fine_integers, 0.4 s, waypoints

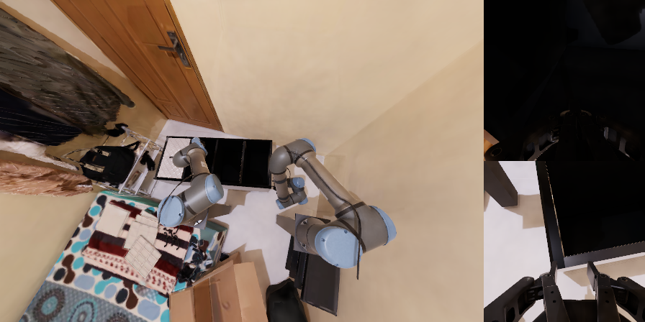R 299 -143 362, 2 50 -86, 99 -11 -4, 45. L 604 751 255, 18 47 -86, -97 -6 -23, 1. Camera 71 -20 1598, 31 15 -94, 18 -98 -10
29891,-14302,36229,-20307,-18066,-5136,4455,60428,75131,25462,-19756,17470,2563,56

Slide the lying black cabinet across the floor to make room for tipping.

29880,-14295,36251,-20291,-18067,-5131,4374,60478,75769,25850,-19770,17384,2590,19
